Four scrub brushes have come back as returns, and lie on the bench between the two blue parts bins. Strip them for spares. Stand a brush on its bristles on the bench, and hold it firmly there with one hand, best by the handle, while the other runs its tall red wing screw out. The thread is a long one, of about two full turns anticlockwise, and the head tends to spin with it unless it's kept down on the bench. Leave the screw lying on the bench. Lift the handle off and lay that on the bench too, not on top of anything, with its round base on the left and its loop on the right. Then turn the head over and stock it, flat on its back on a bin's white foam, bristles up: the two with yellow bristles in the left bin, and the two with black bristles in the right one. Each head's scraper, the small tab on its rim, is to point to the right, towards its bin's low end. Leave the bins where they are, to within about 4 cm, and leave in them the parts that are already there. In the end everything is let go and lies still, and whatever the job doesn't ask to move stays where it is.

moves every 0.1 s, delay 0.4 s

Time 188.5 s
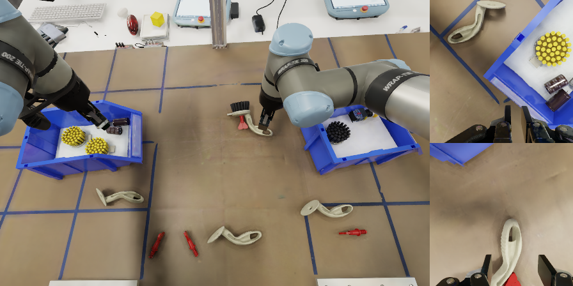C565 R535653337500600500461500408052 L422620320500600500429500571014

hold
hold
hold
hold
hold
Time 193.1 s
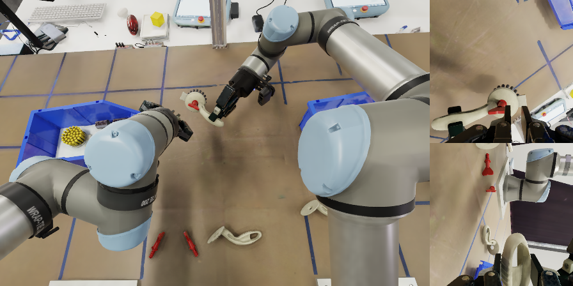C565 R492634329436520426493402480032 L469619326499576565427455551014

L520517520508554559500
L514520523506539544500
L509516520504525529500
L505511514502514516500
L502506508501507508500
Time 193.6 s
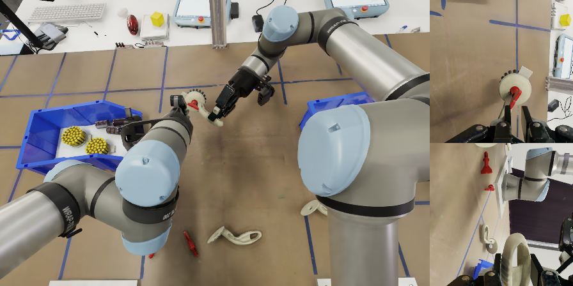C565 R492634329435519426494402480032 L476620328499568573510427568014

L501503504501503504500
L500501502
hold
hold
hold
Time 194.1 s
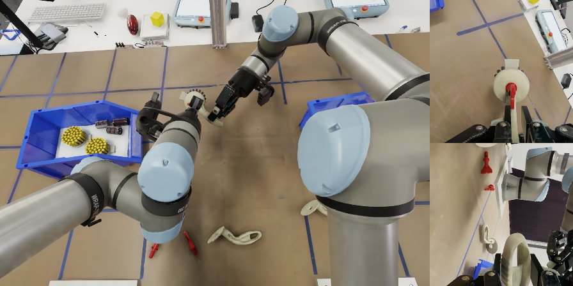C565 R492634329435519426494402480032 L479624333499565576549434557014

hold
hold
L499505505
L499511511499500501500
L498517517
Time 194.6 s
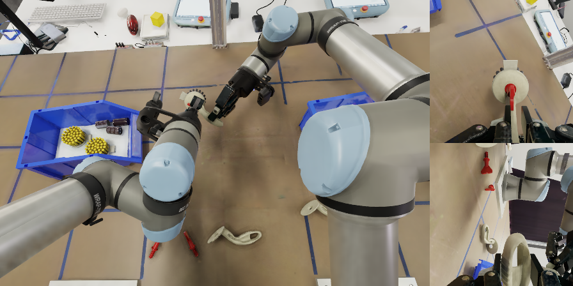C565 R492634329435519426494402480032 L479624333499564577550434556014

L498521522499499502500
L498519521
L498517519
L498514517
L498513516
L498511513
L499509511
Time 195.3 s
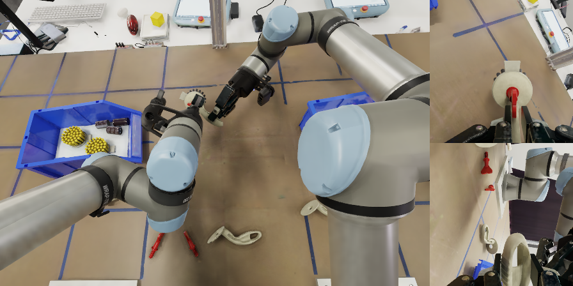C565 R492634329435519426494402480032 L479629338498565576551435556014

L499506508
L499504505
L499502503500500500486
L499502502500500500486
L500501501500500500486
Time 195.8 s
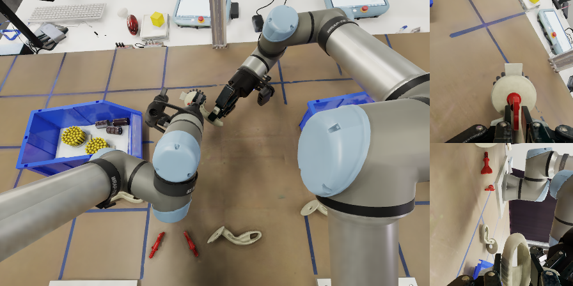C565 R492634329435519426494402480032 L479632342497565576551435557014

hold
L500500501500500500494
L500500500500500500495
L500500500500500500495
hold
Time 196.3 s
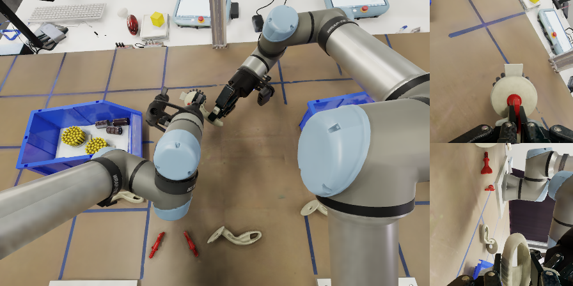C565 R492634329435519426494402480032 L479633343497565576551435557005

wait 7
R500500499500500500514
R500500499500500500513
R500500499500500500513
R500500500500500500513
R500500500500500500513
hold
hold
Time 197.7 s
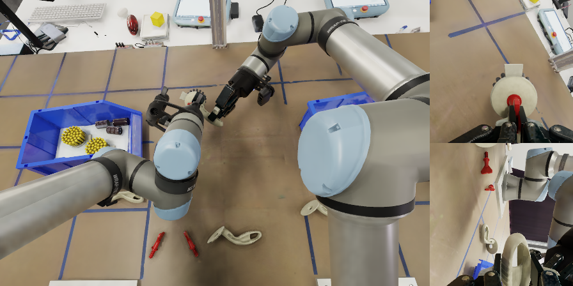C565 R492634329435519426494402480032 L479633343497565576551435557005

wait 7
R508498510
R517495519
R524491525502501501500
R529488528503502502500
R522478513513507507500
R514469497522512511500
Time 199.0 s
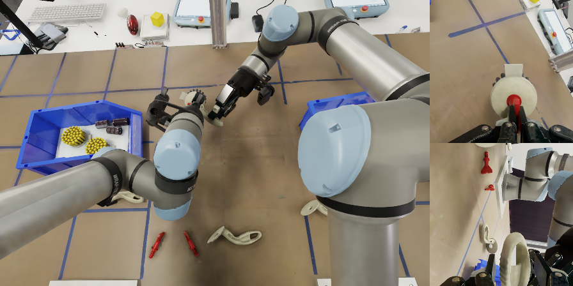C565 R492634329435520427494402479045 L479633343497565576551435557005

R506460481533516514500
R501452469541519516500
R499452462547520516500
R498452458550520515500
R497457456552520512500
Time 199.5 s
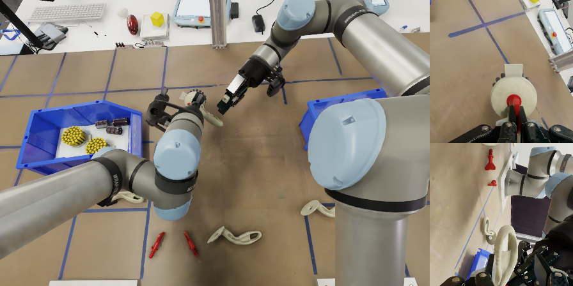C565 R498629335430523432497404471045 L479633343497565576551435557005

R497461455554519510500
R497469454555518506500
R497474454556517503500
R498483455554516500500 L501497497497503503495
R498489462545513499500 L501497497497503503495
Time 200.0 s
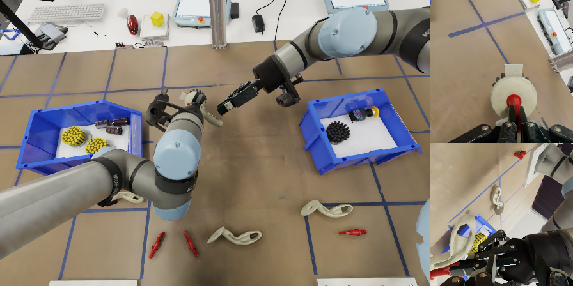C565 R498615325415537463500429429045 L479633343497565576551435557005

R498493460547514496500 L503493494494506506495
R498501457550514493500 L510483482483518516495
R498507454554515489500 L516473469473530525495
R498517452556516484500 L523476456462546532495
R498524450559517481500 L527481445454558536495
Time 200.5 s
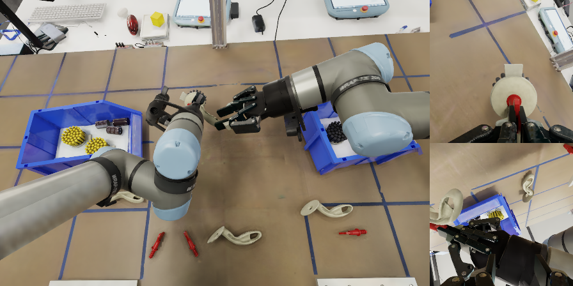C565 R497609314411545498488471405045 L479633342497566575553437557005

R499533448561518476500 L529504438450568533495
R500540446562519473500 L530524434448574528495
R501547445561520469500 L528540438452570520495
R502553444560521466500 L525550444457564512495
R503555444556521464500 L518552459468547506495
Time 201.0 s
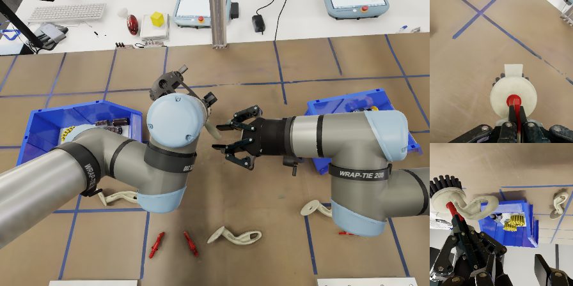C565 R496612304417548529477517404045 L484628334499585553584472547005

R505556445551521463500 L513549472478532503495
R503548459541518469500 L508538484488518501495
R501540474530515476500 L504527492493510500495
R498531491519510484500 L503517496497505500495
R494523505511506491500 L502511497
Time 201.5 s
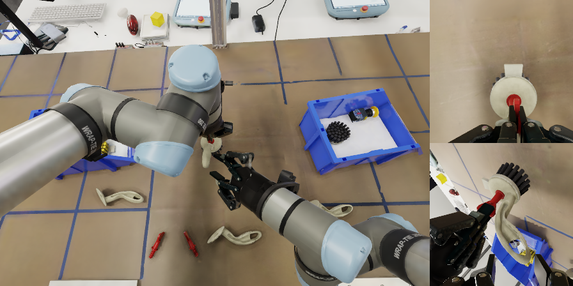C565 R494626292439545565477569431045 L491640317500600508599501487005

R494516508506503495500 L501507498
R495510508503502498500 L501504499
R497506505 L501503499
R499504502 L501502499
R500502501
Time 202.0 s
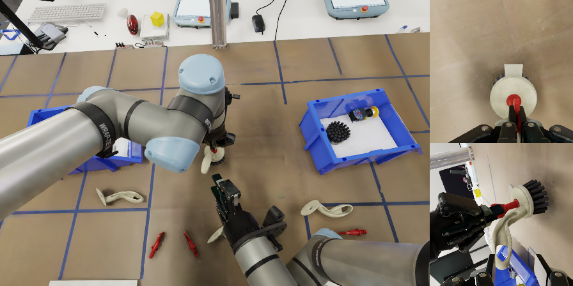C565 R494637286458534584488590457045 L493647314500600500597500475005

hold
hold
hold
hold
hold
